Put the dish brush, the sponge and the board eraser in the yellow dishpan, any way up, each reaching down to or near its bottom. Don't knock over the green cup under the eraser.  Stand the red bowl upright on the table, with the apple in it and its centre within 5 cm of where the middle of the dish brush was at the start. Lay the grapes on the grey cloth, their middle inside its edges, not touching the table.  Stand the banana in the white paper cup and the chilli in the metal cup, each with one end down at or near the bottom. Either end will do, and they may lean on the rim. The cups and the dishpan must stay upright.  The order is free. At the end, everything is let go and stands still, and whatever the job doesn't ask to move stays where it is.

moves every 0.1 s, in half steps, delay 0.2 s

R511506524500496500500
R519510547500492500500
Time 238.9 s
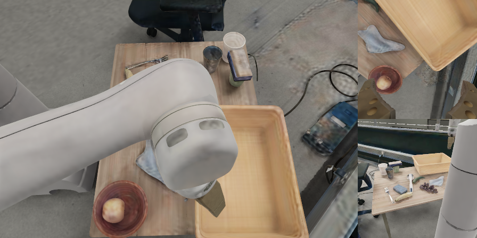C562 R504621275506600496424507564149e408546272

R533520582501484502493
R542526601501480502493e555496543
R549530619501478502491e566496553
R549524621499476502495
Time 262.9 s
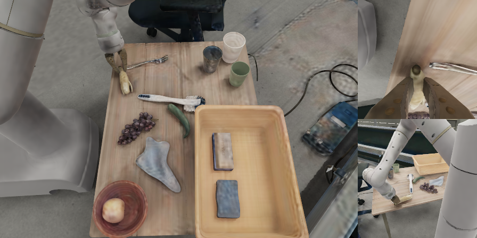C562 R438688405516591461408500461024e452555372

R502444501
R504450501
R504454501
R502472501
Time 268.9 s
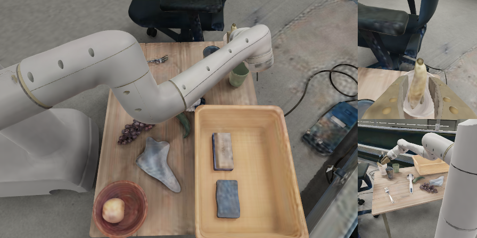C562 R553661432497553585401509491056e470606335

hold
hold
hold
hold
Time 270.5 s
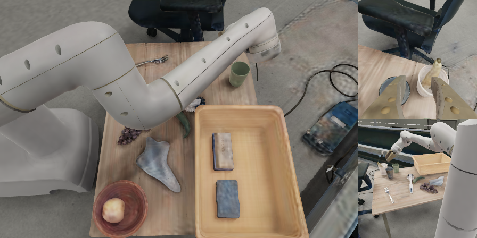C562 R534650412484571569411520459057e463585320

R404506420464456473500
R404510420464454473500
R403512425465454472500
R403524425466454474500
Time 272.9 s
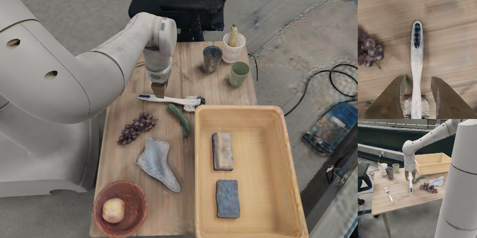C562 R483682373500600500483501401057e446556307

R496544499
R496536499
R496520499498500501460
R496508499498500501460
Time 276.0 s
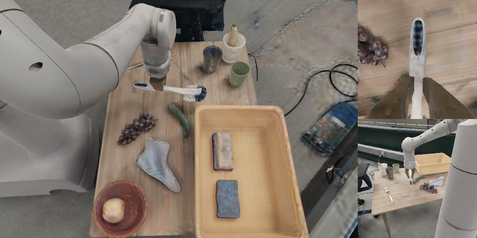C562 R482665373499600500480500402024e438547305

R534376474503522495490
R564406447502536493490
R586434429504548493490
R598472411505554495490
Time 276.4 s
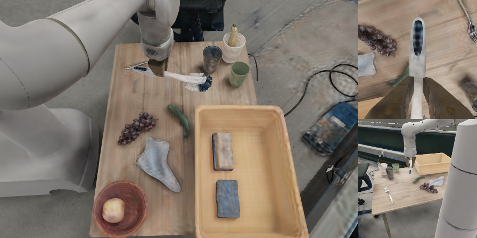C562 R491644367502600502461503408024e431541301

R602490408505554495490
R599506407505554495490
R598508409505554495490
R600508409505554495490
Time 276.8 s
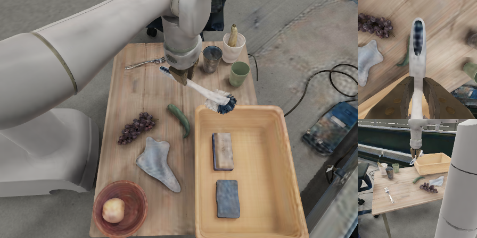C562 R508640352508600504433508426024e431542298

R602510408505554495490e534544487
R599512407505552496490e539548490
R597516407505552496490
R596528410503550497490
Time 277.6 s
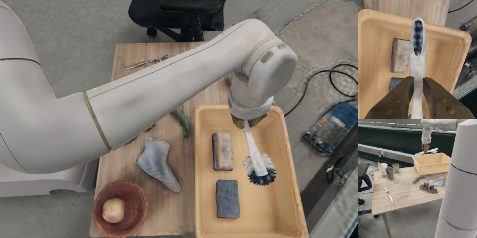C562 R550647316519598502402519492024e447563296

R543632459501514502490
R530634467501510502490
R525626468498508501490
R513604480
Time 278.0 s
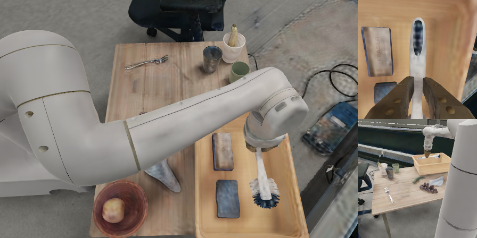C562 R559670309519598502402519501024e455578298

R502584491
R498558494
R498544494
R501526496500500500528
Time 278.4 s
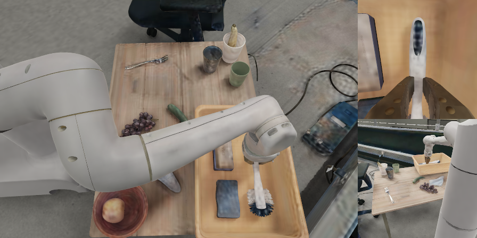C562 R561684308519598501402519502024e458587298

R501514496500500500528
R501504496500500500523
R499504496500500500505
R497506497
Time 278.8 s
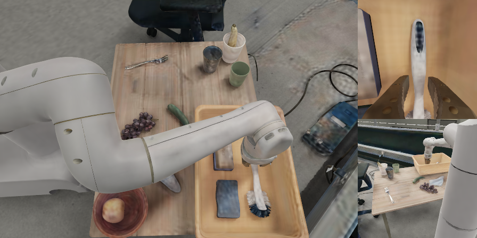C562 R561686307519598501402519502051e458589298

R497504497
R499502496
hold
hold
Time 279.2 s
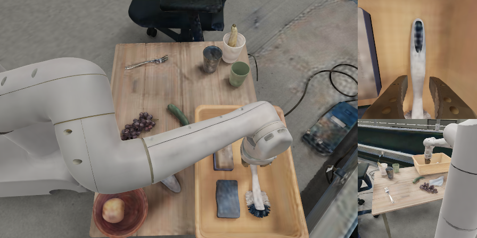C562 R560687307519598501402519502051e458587298

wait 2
R500474500
R500450500
R485418514498494501500
R469404529496488501500
R452392544494480502500
R441390551494476502500
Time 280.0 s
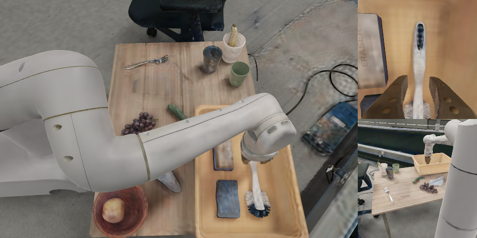C562 R555673311517599500402517495051e454577297

R435392557494476500500
R431396558492474500500
R422410565492472502505
R417422570492470502505
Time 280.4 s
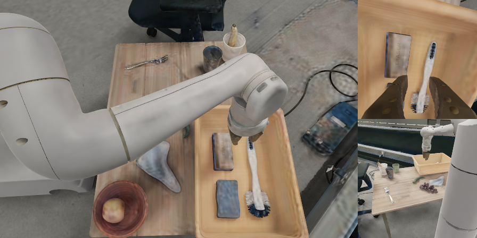C562 R543656320515599498403514480051e446562297

R410448574492470502505
R407466577490470503500
R405498578490470503500
R406518579492468502500
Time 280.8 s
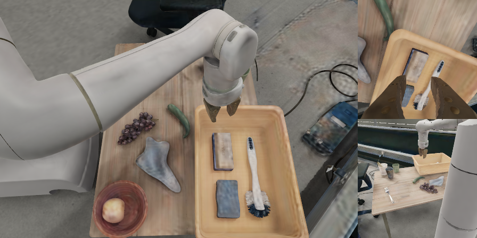C562 R522647336513599494410509457057e437548298

R409542577492470502500
R416556572492472502500
R419570570493472504500
R422576565493474504500
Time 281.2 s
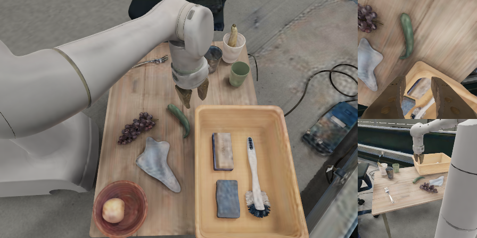C562 R504657351513599491421505439058e435545301

R432578556493478504505
R441574549495480504505
R467562530497488503500
R487552512499494502500
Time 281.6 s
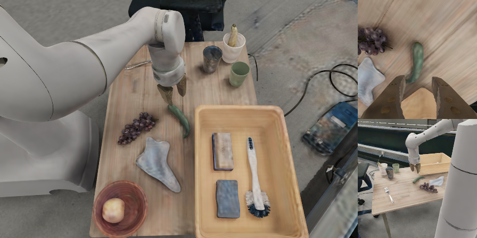C562 R492672360513599488430501428062e440548305

R497530503
R496512499
hold
hold
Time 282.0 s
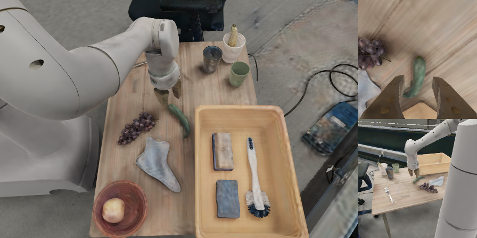C562 R491677361512599488431500427062e443551307

R502522499
R502544499
R499556496
R499554496
R499546496
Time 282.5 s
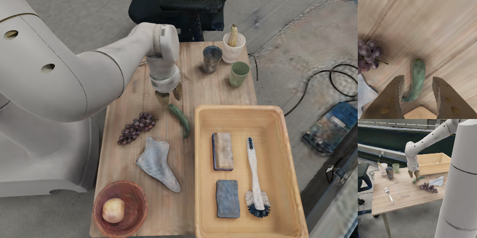C562 R492683361513599489431500427062e446554307

R499538498
R499522498500500500460
R500508500500500500460
R500500500498500501460
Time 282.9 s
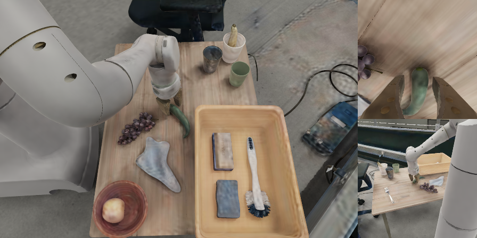C562 R492691361512599489431500427049e449558308

R499500498498500501470
R498500501500500500473
R498500501500500500473
R500500500500500500474
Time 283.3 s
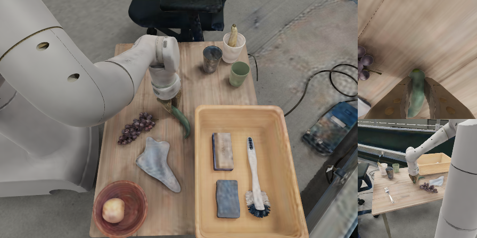C562 R492691361512599488431500427026e449558309

R500480500
R500462500
R502446501
R502444501
R502448501
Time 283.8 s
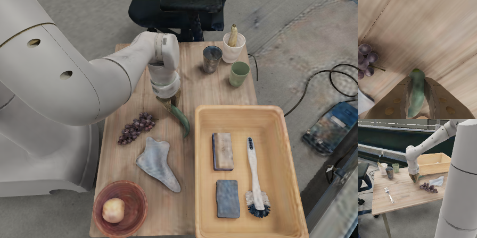C562 R492685360512599488431499427026e447555308

R502454501
R503472503
R503488503
hold
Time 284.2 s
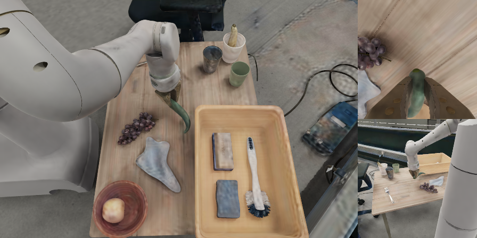C562 R492677360512598488431500427026e443551307

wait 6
R509486518511500503490
R520472536522502504490
R534456555536506505490
R539444568546506508490
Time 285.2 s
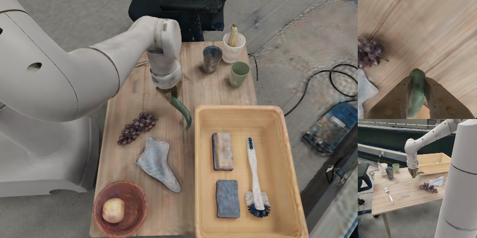C562 R495673367510599500431507428026e442552304

R547438574551506511490
R551436580555506510490
R552436583556506510490
R549436582555506512490
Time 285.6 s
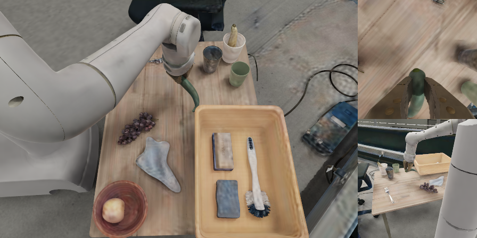C562 R504658384504593536428528436026e442557298

R550436584556506514490
R550436586558506513490
R550438584557506511490
R550440584555506512490
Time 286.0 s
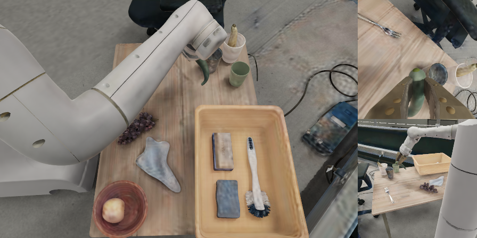C562 R515642402499571570424545453026e446570295

R544448577549506512490
R538456571544504511490
R523488548529502509490
R512518528516502506490
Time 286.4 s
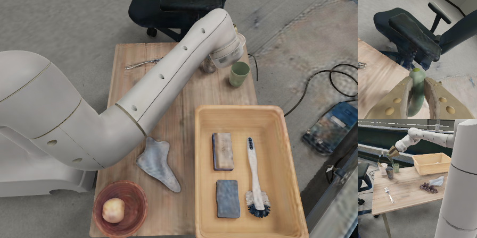C562 R523631416498544590420552472026e451583296

R506520513507500502490
R502510506
R499504502
R499504502
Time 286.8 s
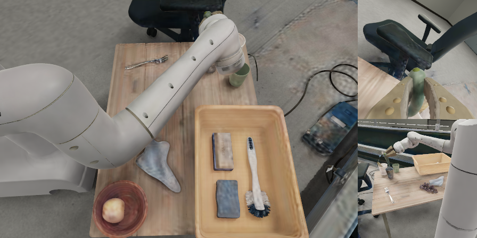C562 R525633418497539592419553475026e454588297

R499504502
R499504502
hold
hold
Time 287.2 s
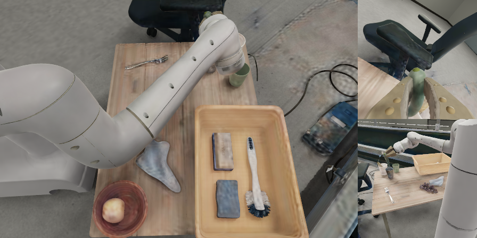C562 R524633419497539592419552475026e454589297

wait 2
R499522498
R499544496
R499564496
R501574496
R501580496
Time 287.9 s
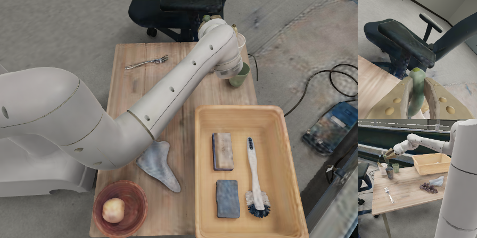C562 R524640419497539592419553475026e455593297

R501582496
R501568496
R501556498
R503544497
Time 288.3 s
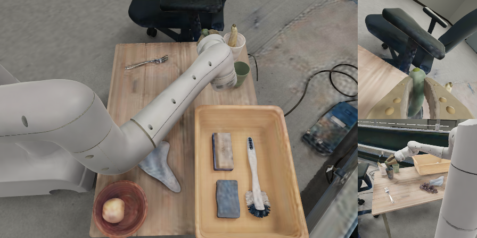C562 R524654419497539592419553475026e456600297

R501538498
R501522498498502501532
R503510497498502501532
R501504498498500501526
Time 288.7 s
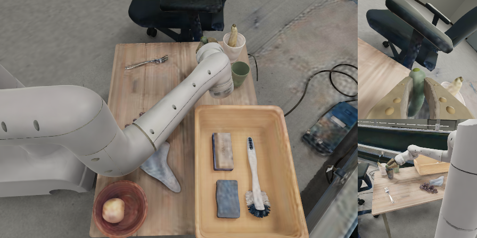C562 R524660419497539592418552475031e457604297

R503504497500500500508
R503502497
hold
hold
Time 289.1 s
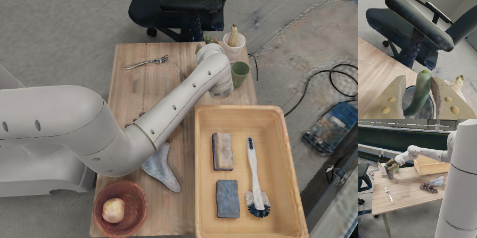C562 R524661419497539592418552475057e456604297

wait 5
R500478484
R500454469
R496430447497496497500
R489420435494492493500
R462456419484476479509
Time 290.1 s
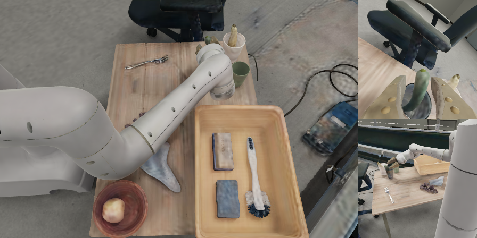C562 R523653411495541591419552472057e453599293

R432498411475460469509
R422522409470454467512
R422522409472454466508
R422524409472454466512
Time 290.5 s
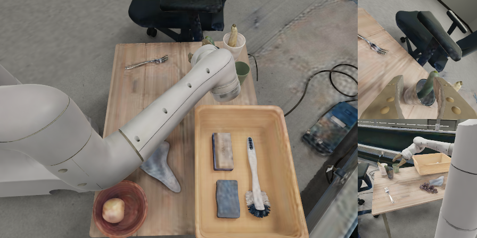C562 R508653394480558579444559442070e447588287

R421526407470454467508
R420524410470454467511
R420522410470452467508
R421522407470452467512
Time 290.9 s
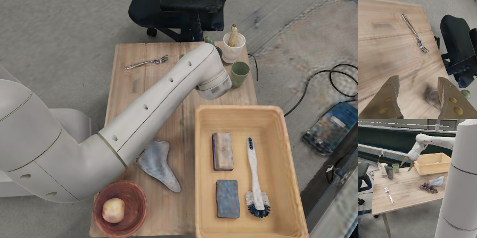C562 R491659376472578556483554417085e439577281

R421522407470454467508
R421522407470454467512
R422520411470452467508
R420520412470452465512
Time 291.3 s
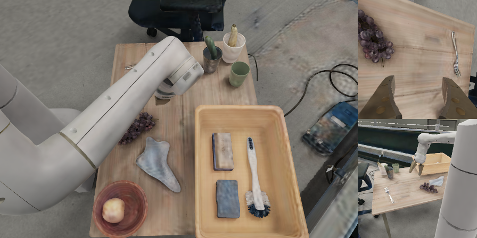C562 R474665357477593528526534409099e427564276

R420520412472452464508e417440477
R428522416475458469510e422450480
R434524425476462473507
R461532455485476483500
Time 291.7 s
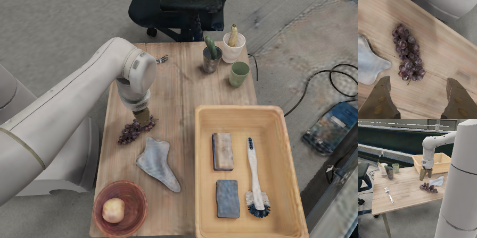C562 R458671340494600505559507420112e416555273

R485538481494490493500
R495526497
R496512501
hold
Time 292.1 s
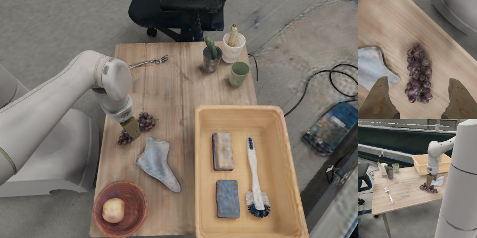C562 R455677336499600500565500424115e411552272

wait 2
R500522500
R500544500
R496554501
R497554503
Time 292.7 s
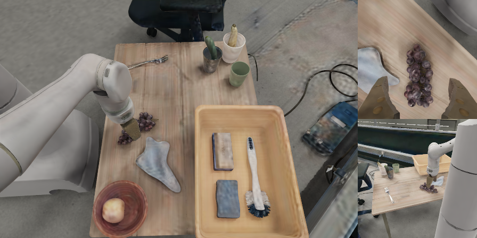C562 R455681336500600500565500424115e414555272

R496546501
R496538501
R498520501500500500460
R499506502500500500460
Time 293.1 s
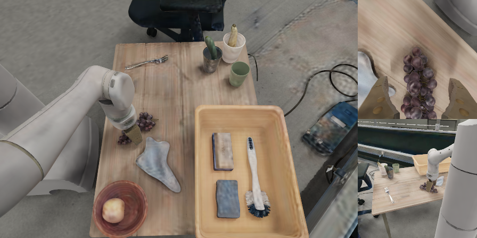C562 R455690336500600500565500424115e419560272

R500500500500500500460
R500500500500500500460
R500500500500500500460
R500500500500500500460
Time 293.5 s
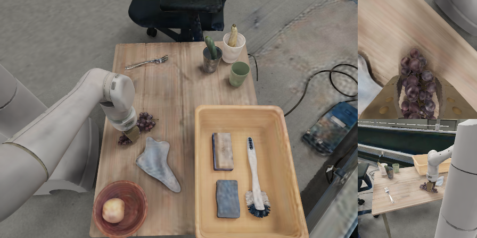C562 R455690336500600500565500424061e420561272

R500500500500500500460
R500500500500500500460
R500482500
R500462500
